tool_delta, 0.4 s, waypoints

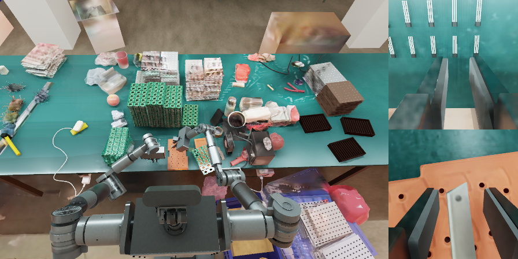R -113 1260 680, -60 80 5, 9 0 100, 28. L -234 1274 567, 0 100 0, 100 0 3, 14. Camera 1309, 2 84 54, 100 -2 0

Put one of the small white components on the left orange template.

R506500495500500499499 L500500501500500500499
